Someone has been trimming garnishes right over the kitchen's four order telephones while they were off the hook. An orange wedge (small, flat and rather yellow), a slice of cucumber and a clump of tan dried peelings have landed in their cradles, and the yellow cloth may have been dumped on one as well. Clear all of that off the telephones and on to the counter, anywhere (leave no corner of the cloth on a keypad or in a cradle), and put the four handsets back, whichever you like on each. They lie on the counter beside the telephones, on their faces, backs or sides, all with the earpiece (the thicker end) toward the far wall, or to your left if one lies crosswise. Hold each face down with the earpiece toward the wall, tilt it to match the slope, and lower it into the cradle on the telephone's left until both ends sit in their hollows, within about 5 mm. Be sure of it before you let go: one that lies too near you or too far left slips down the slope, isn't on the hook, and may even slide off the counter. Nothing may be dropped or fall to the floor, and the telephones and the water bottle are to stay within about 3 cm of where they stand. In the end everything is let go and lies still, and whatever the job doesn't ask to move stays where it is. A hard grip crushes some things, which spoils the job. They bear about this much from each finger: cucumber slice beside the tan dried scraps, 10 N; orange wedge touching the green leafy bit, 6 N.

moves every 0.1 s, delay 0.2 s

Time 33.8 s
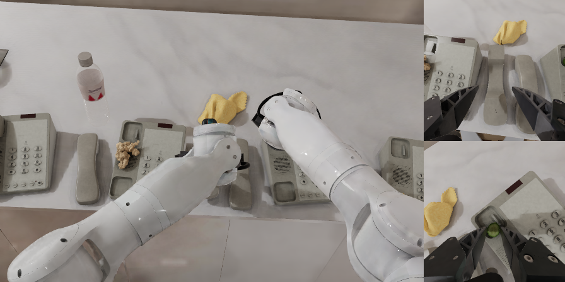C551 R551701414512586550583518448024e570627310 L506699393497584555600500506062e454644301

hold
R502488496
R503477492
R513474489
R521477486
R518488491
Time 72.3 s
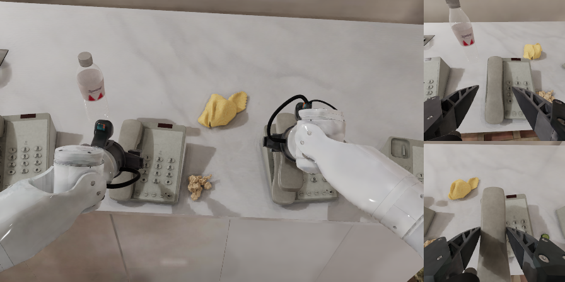C551 R554684397504581559600499495044e599628295 L457685389505567574600501492062e404636280

R538501499504502500490
R527500499503502500490
R527500498503502500490
R529500499504501500490
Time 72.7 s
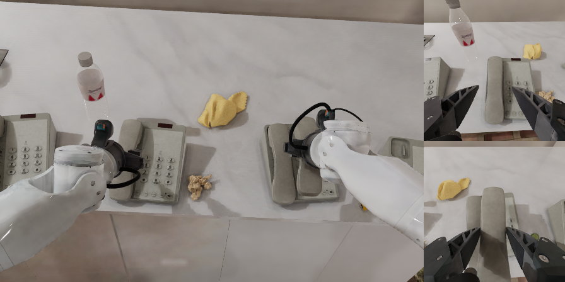C551 R566686396505579562600499494044e605627289 L457685389505567574600501493062e404636280

R539502498503503499490
R527501499
R527502499502502500490e507502488
R531502498504502500490e508502485
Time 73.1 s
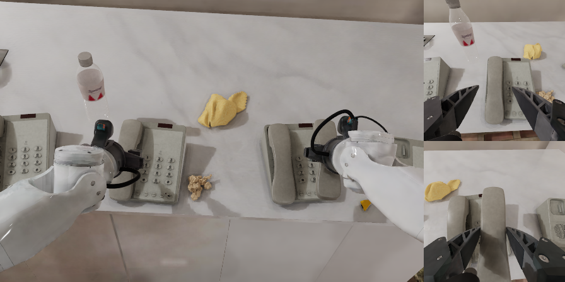C551 R577688395506576564600499492044e610626284 L457685389505567574600501493062e404636280

R540504496503503499490
R528502498
R528500500503502500490
R531501499504502500490
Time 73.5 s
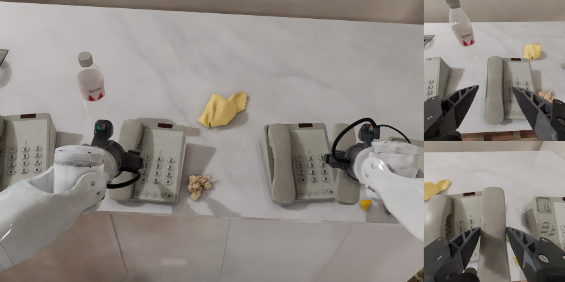C551 R589690394507575566599499490044e613626279 L457685389505567574600501493062e404636280

R541503496503503499490
R527502498502502499490
R528501498503502499490
R531502499504501500490
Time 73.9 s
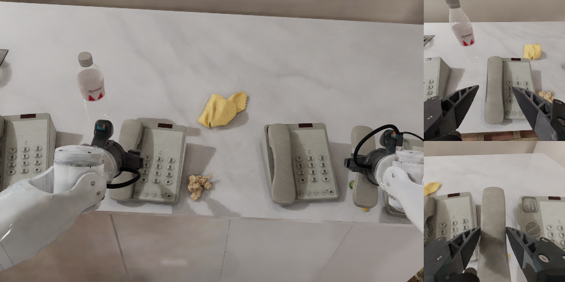C551 R601692393509572569599500488044e616624275 L457685389505567574600501493062e404636280

R539504497503503499490
R528502498502503499490
R522500499
R520500500502501500490
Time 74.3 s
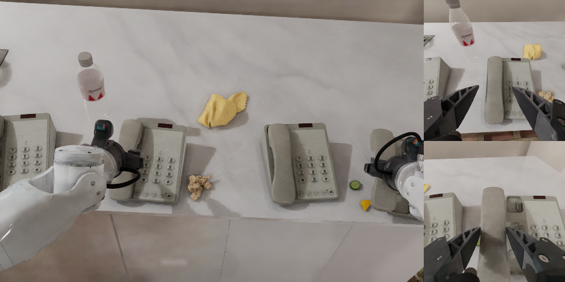C551 R612694392510569571599500486044e617623272 L457685389505567574600501493062e404636280

R521499499503502500490
R517500499
R514499500
R511498501
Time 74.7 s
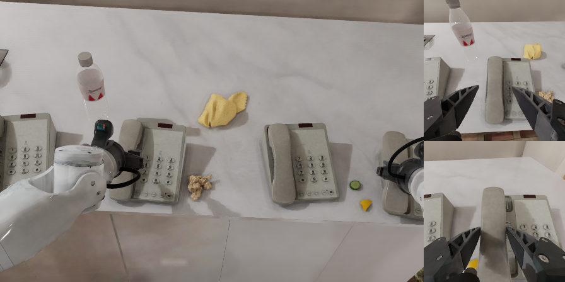C551 R620695392511568573599501484044e618623271 L457685389505567574600501493062e404636280

R509497502502501499490
R509498502e500504498
R509498501
R508498501
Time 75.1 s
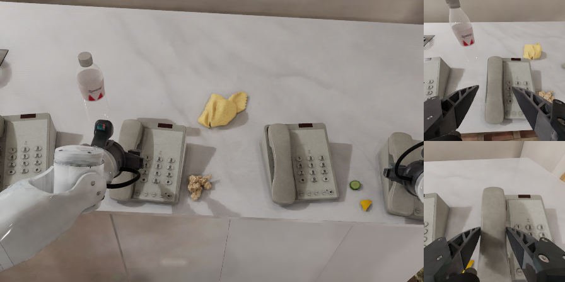C551 R624696392512567573599500484044e618623271 L457685389505567574600501493062e404636280

R504497502
R503496503
R501495503
R501495503
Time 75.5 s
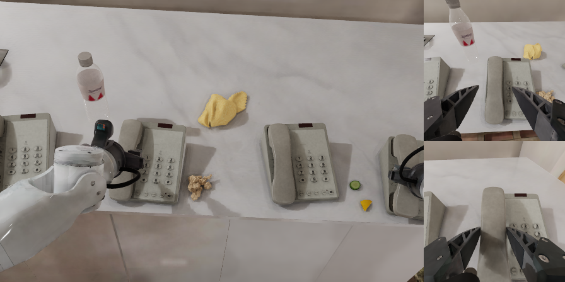C551 R626696391512567573599500484044e618623270 L457685389505567574600501493062e404636280

R500495504
R500495504
R500496503
R500497502
R500499501
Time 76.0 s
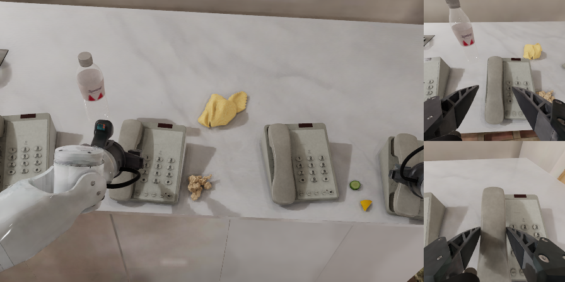C551 R626696391512567573599500484044e618623270 L457685389505567574600501493062e404636280

hold
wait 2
R501505504
R502511507501500500490
R500512505
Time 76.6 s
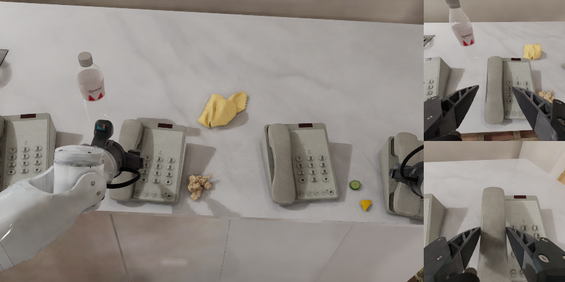C551 R626696392512567574599500483044e618624271 L457685389505567574600501493062e404636280

R499512502
R500510500
R500509499
R500506498
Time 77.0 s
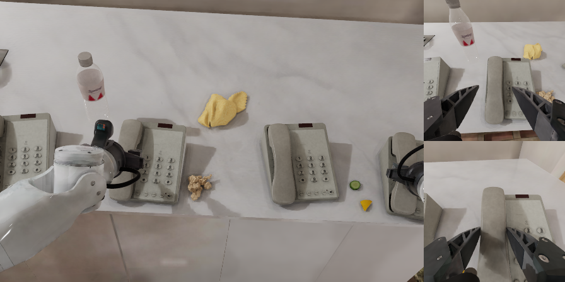C551 R627699394512566574599500483044e616626273 L457685389505567574600501493062e404636280

R499504498
R499503498499500499520
R499503498499500499520
R498503498499500500516
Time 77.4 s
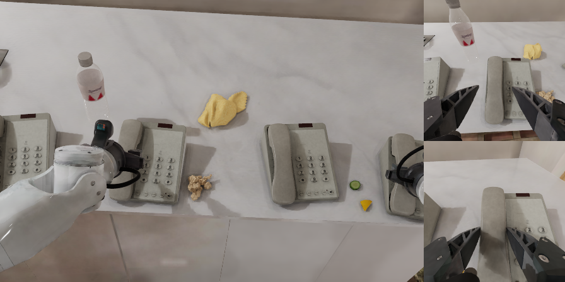C551 R627700394513566574599500483045e615627273 L457685389505567574600501493062e404636280

R498503498
R499503499
R499502499
hold
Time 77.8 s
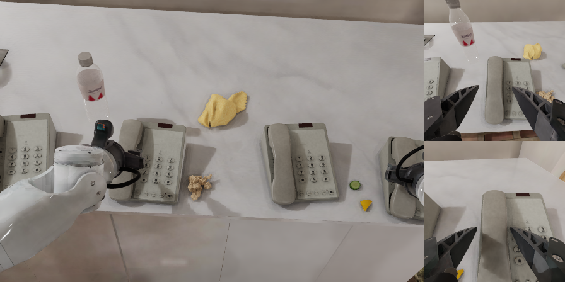C551 R627700394513566574599500483063e616627273 L457685389505567574600501492062e404636280

R499485493
R498471485
R498457477
R497453470
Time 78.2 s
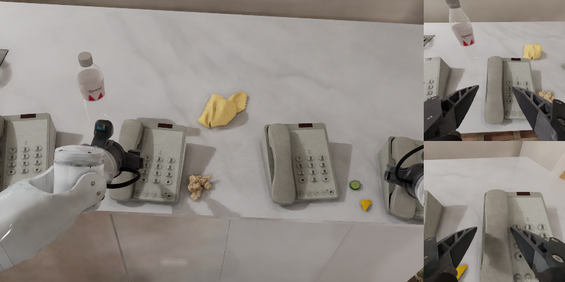C551 R626697392513567573599500483063e617624271 L457685389505567574600501492062e404636280

R499470481
R502489494
hold
hold
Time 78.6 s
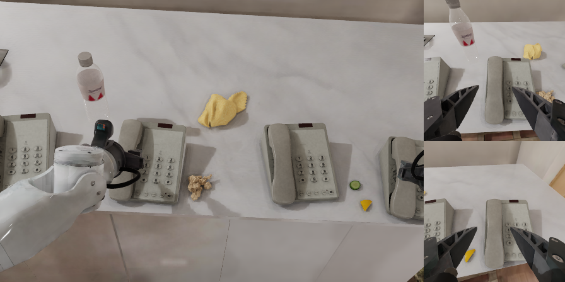C551 R625684384513566574599500483063e623615262 L457685389505567574600501492062e404636280

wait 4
R485502499500498500500
R470504499500497500500
R462506499500496501500
R473506499500497501500
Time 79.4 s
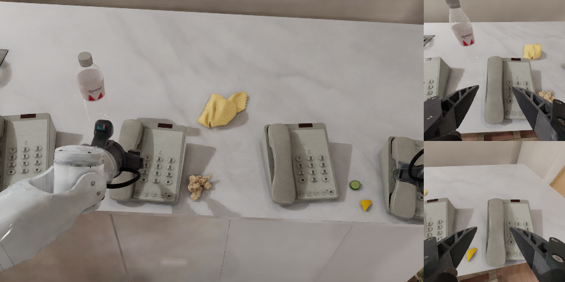C551 R622684383513566574599499484063e623615261 L457685389505567574600501492062e404636280

R473507499500497500500
R467507499500496500500
R459508499500495501500
R473505499500497501500
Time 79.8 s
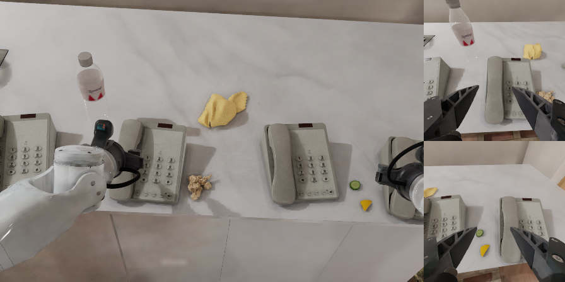C551 R610685383510566575599499488063e623616262 L457685389505567574600501493062e404636280

R472506499500497500506
R468506498500497500506
R458508498499495501500
R473505499500497501500
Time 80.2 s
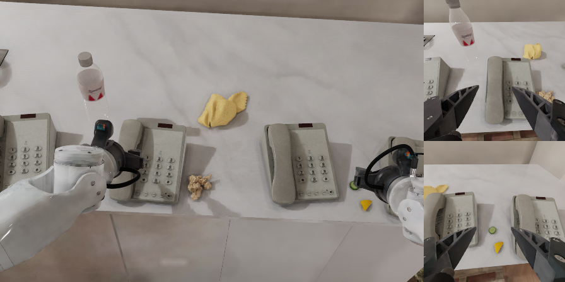C551 R598687382507566575600499492067e622618264 L457685389505567574600501493062e404636280

R472505499500497501500
R468506499500496500500
R458507498500495500500
R472505499500497500500e494514504
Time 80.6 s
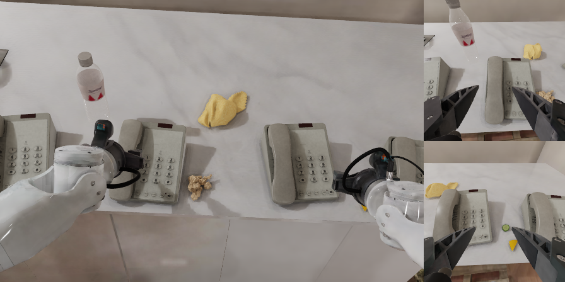C551 R587689381503566575600500496068e620621266 L457685389505567574600501493062e404636280

R471505499500496501500e493515504
R468506499500497501500
R462507498499496501500
R472505499500497501500
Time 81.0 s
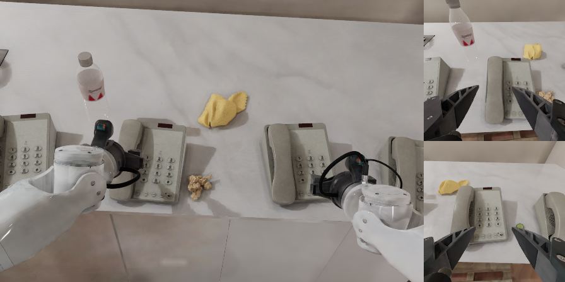C551 R575690380500565576600499501068e618626268 L457685389505567574600501493062e404636280

R477503499500497500506
R479503499500498500506
R478503500500498501500
R482502500
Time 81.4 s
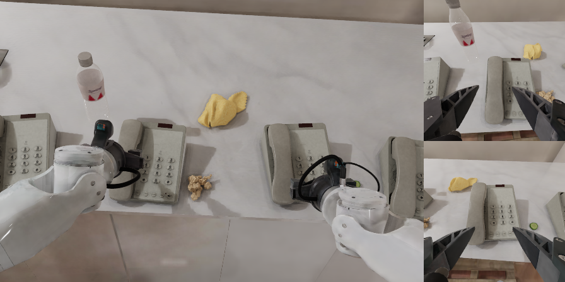C551 R564692379497566575600500504072e615630271 L457685389505567574600501493062e404636280

R486501500500498500500
R488501500
R490501500
R490501500501498500500
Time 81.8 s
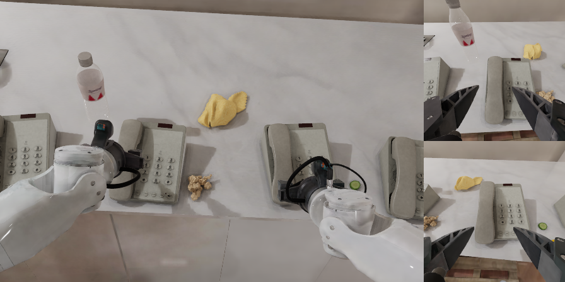C551 R559693379495566575600500506074e613633273 L457685389505567574600501493062e404636280

R489501500
R490502500
R492501500
R496500500
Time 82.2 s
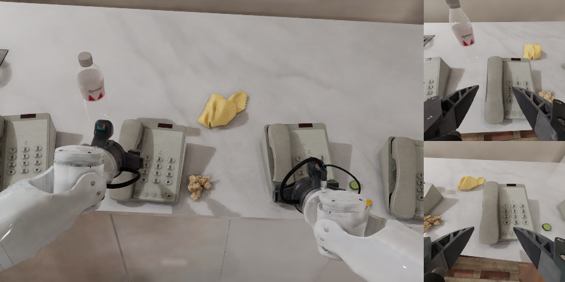C551 R556694378494566575600500508074e612634273 L457685389505567574600501493062e404636280

R498500500
R498500500
R498500500
R498500500
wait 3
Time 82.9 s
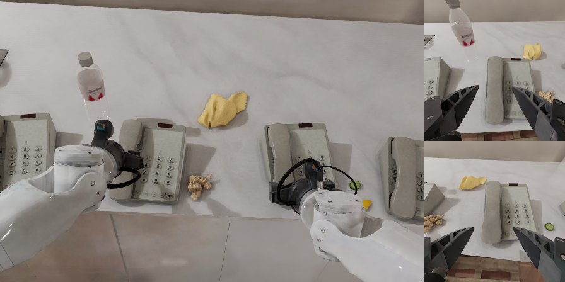C551 R554694378494566575600500508074e611634274 L457685389505567574600501493062e404636280

hold
R499514505
R499529508
R500524504
R500522504
R499525509
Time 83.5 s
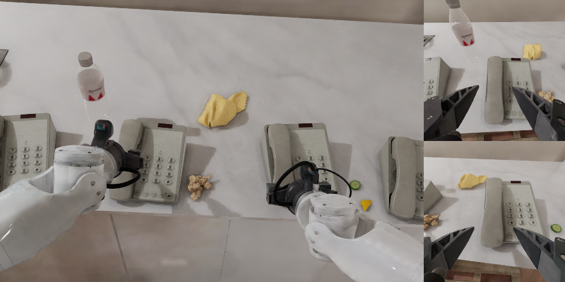C551 R554699381494565576600500508074e609637275 L457685389505567574600501493062e404636280

R500524509
R500517509
R501508506
R501502502
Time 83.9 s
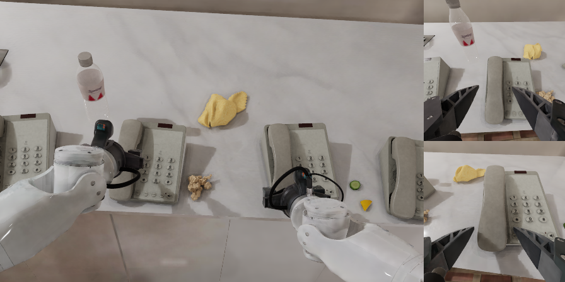C551 R553708384494565575600500508074e606640277 L457685389505567574600501493062e404636280

R501500501499500500475
R501500501499500500475
R501500500500500501487
R501501500500500501495
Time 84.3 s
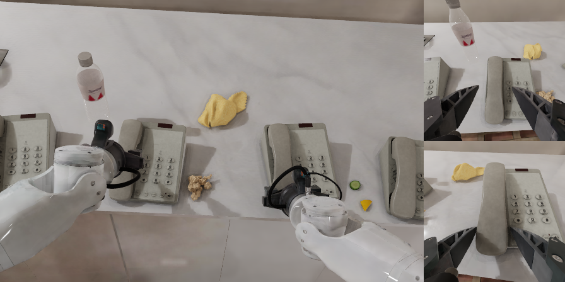C551 R553709385494566575600500508058e605641278 L457685389505567574600501492062e404636280

R502501500500500500495
R502501500500500500495
R502501500500500500518
R501501500500500500518
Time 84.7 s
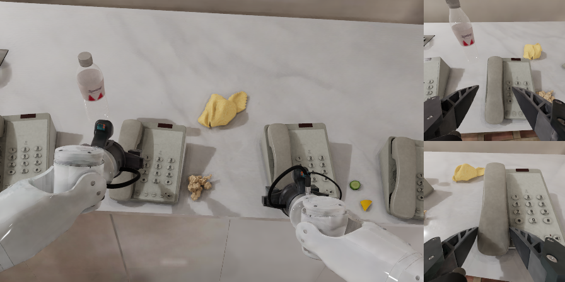C551 R553709385493566575600501509055e605641278 L457685389505567574600501492062e404636280

R500500500500500500510
hold
hold
hold
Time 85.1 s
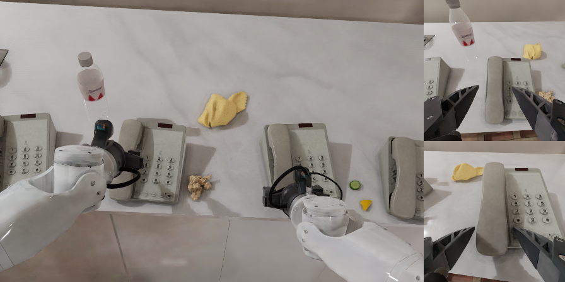C551 R553709385493566575600501508071e605640278 L457685389505567574600501492062e404636280

R500490495
R500480491
R501472487
R501469483
R501467479
R501466478e514488483
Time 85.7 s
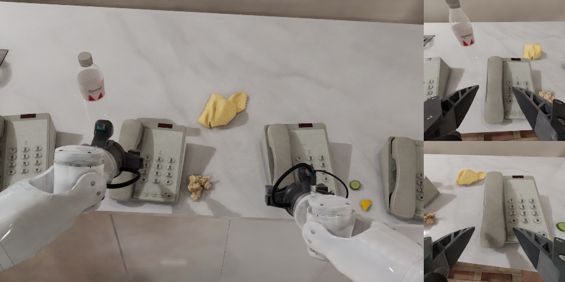C551 R553701381493566575600501508071e609637275 L457685389505567574600501492062e404636280

R501480487e508495488
R500495495
R500502498
hold
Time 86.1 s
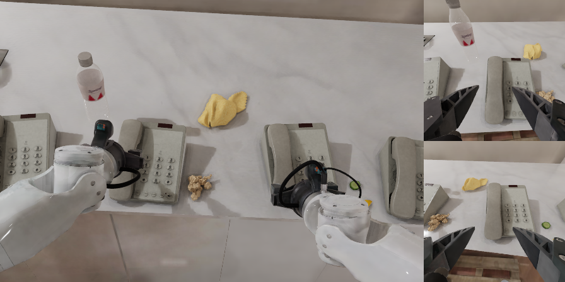C551 R554691375493565575600501509071e614633271 L457685389505567574600501492062e404636280

hold
hold
hold
hold
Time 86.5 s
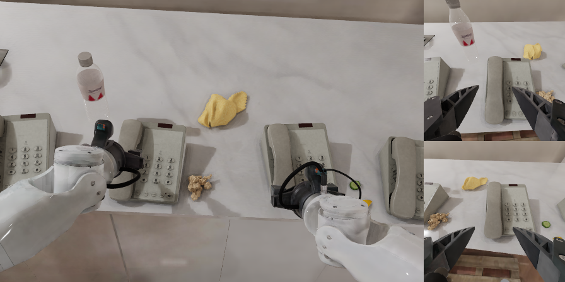C551 R554691374493566575600501509071e614633271 L457685389505567574600501492062e404636280

hold
hold
hold
hold
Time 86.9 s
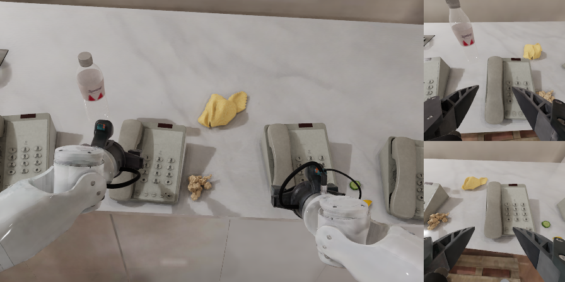C551 R554691374493566575600501509071e614633271 L457685389505567574600501492062e404636280

hold
hold
hold
hold
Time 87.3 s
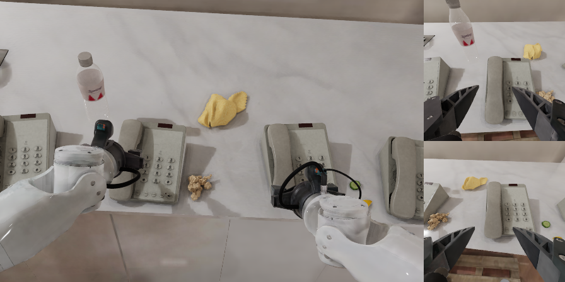C551 R554691374493566575600501509071e614633271 L457685389505567574600501492062e404636280

done
